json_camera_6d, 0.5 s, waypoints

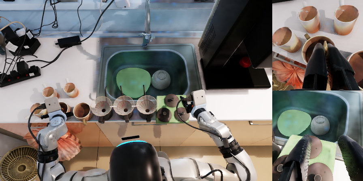R 227 29 761, -21 -55 81, 97 -23 10, 39. L -354 79 777, -39 -36 84, 91 -28 30, 2. Camera 862, -3 -44 -90
{"right": {"position": [0.227, 0.029, 0.761], "rotation": [-0.134, -0.801, -0.583, 0.967, -0.233, 0.098], "gripper": 0.039}, "left": {"position": [-0.354, 0.079, 0.777], "rotation": [-0.124, -0.889, -0.441, 0.911, -0.278, 0.304], "gripper": 0.002}}

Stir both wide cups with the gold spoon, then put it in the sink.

{"right": {"position": [0.227, 0.029, 0.761], "rotation": [-0.133, -0.802, -0.582, 0.967, -0.233, 0.100], "gripper": 0.039}, "left": {"position": [-0.371, 0.072, 0.788], "rotation": [-0.136, -0.895, -0.424, 0.912, -0.280, 0.299], "gripper": 0.000}}
